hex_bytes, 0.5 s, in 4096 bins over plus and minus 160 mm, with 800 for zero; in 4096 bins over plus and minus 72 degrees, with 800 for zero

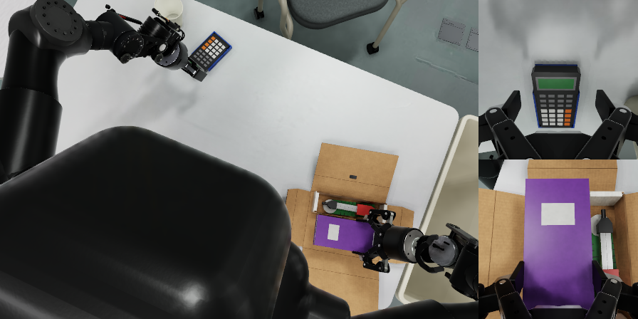R 299 981 -34, -44 89 8, 17 -1 98, 76. L -137 995 435, 21 95 23, -74 0 67, 86. Camera 1047, 0 99 16, 100 0 0

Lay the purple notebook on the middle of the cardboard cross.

6EC7CD9678037FB8004C1805800800800800800001
